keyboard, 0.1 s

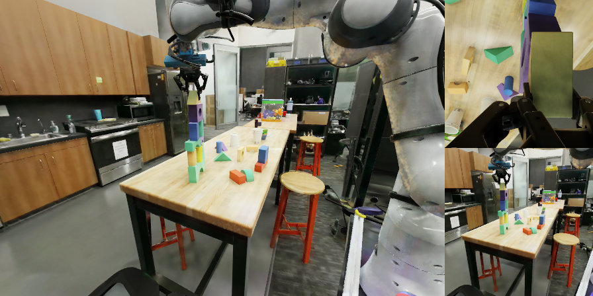R -118 13 736, 5 93 37, -100 2 7, 37. Camera 373, 0 31 95, 100 0 0

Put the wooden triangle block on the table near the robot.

> x37
